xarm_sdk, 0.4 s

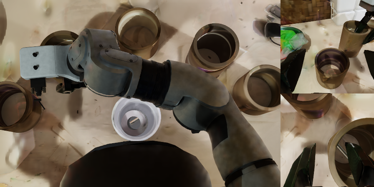R 254 148 109, -2 52 -85, 100 3 -1, 39. L 157 283 181, 91 -33 -25, -34 -94 2, 82. Camera 112 6 710, 17 -1 -99, -6 -100 0
right.set_servo_cartesian([254.4, 147.9, 108.6, -179.2, -31.4, 91.1])
right.set_gripper_position(402)
left.set_servo_cartesian([157.2, 283.4, 181.1, 175.3, -75.5, -15.0])
left.set_gripper_position(850)

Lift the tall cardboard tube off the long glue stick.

right.set_servo_cartesian([252.6, 149.0, 100.9, -178.8, -31.6, 90.8])
right.set_gripper_position(399)
left.set_servo_cartesian([157.2, 283.3, 181.2, 175.4, -75.5, -15.2])
